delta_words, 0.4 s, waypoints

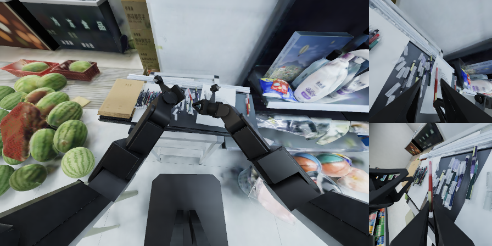R 56 445 347, -72 45 53, 67 66 35, 8. L -18 405 388, 37 50 78, 71 -69 10, 39. Base. Camera 531, 1 88 48, 100 -1 0

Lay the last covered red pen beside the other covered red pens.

R right 48 down 4 near 7 tipaway 1 cw 6 tipright 7 close 6 L left 23 up 14 near 16 tipaway 0 open 1 B500500500
